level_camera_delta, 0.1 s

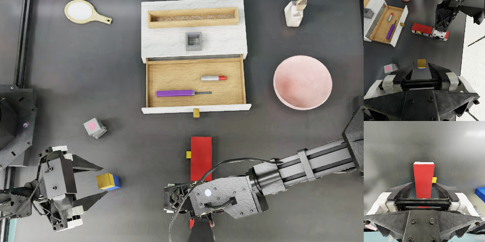R 15 787 12, 1 100 1, -100 1 2, 65. L -194 706 45, 65 74 18, 28 0 -96, 45. Camera 804, -3 97 24, 100 4 0

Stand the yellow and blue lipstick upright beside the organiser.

R500500500500500500501 L502503501499499500501
